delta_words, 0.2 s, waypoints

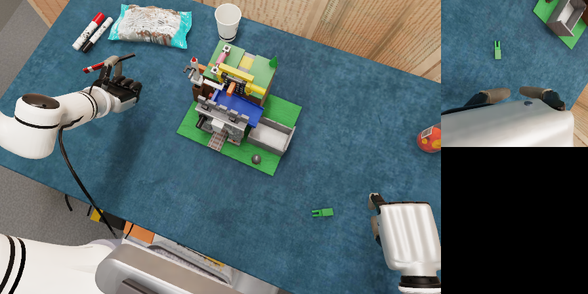R 299 581 46, -5 93 37, -13 -38 92, 13, tips -4 78 123, -2 117 129, -9 86 77, -27 86 72, -46 90 69. L -240 591 401, 11 -14 98, -2 99 14, 9, tips -1 78 132, 0 113 138, 10 86 85, 28 87 81, 46 93 78. Camera 767, 0 95 30, 100 0 0

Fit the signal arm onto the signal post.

R tipaway 0 open 5t500500500i500500500m500500500 L right 44 up 7 near 18 tipnear 4 cw 13 tipleft 5 close 9t500500500l500500500
